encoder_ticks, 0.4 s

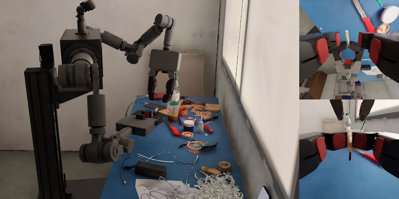R joints -90 63 32 -96 17 -14 -3, 371 92 113, 57 82 -5, 82 -57 0, 1. L joints -154 -100 123 -73 -57 122 -117, 407 133 180, -19 -28 -94, 81 -59 1, 66. Camera 76 -1767 884, 13 93 -34, 99 -14 0
1025,2769,2413,959,2239,1888,2013,1,297,911,3452,1222,1402,3437,716,66

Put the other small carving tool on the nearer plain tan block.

1024,2770,2418,962,2238,1891,2009,0,396,944,3509,1122,1409,3393,650,44
